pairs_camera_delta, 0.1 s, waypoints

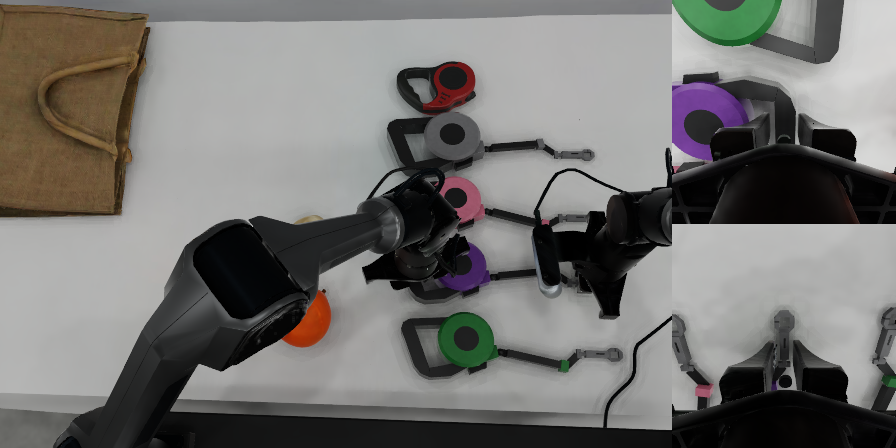R 353 80 858, 7 41 91, -5 91 -40, 17. L 110 75 873, 5 39 92, -96 29 -6, 28. Camera 864, -7 -38 -92

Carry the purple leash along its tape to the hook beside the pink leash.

R: position x=-2 y=-11 z=-27 rotation rx=+0.0 ry=+0.1 rz=+0.0 grip=+13 | L: position x=-3 y=-12 z=-29 rotation rx=-0.2 ry=-0.3 rz=+0.4 grip=-1
